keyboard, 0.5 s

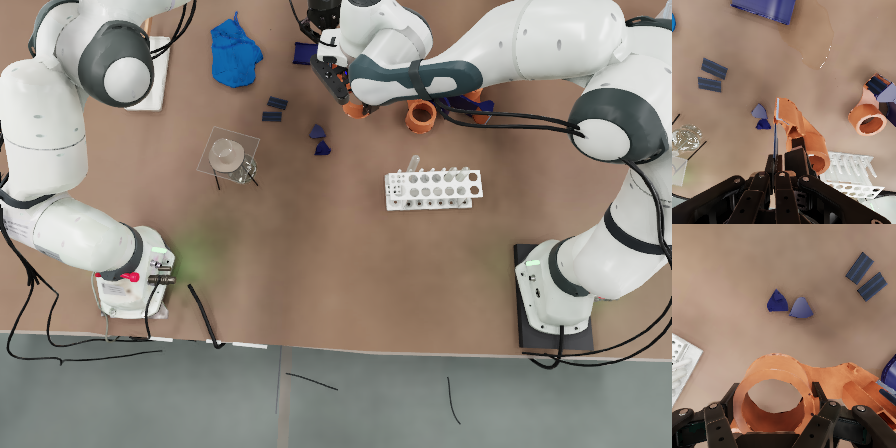R 47 1002 575, -1 100 -1, -56 0 83, 78. L -17 915 648, 9 90 -42, 98 1 21, 3. Camera 1154, -1 97 25, 100 1 0

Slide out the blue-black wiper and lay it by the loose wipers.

R> x39 L> r4 x3
